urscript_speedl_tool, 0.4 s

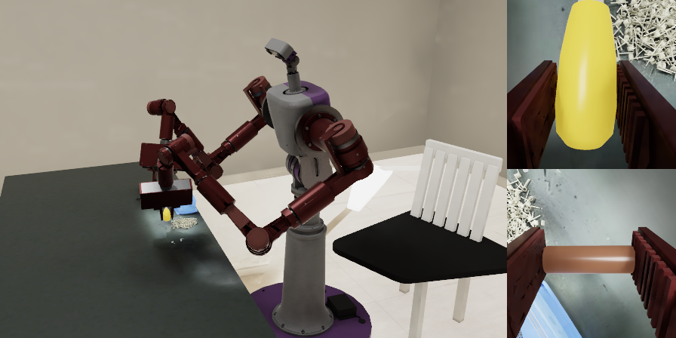R -329 713 1745, -9 91 -40, -98 0 21, 39. L -289 752 1610, -11 86 49, 97 -1 23, 25. Base. Camera 820, 0 34 94, 100 0 0

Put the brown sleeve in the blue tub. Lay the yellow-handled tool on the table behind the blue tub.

speedl(in_tool([0.033, -0.026, 0.023, 0.00, 0.04, 0.03]), a=5) # right
rq_move(180) # right
speedl(in_tool([0.105, -0.016, 0.053, -0.02, 0.00, 0.04]), a=5) # left
rq_move(219) # left
set_base([0.000, 0.000, 0.000])
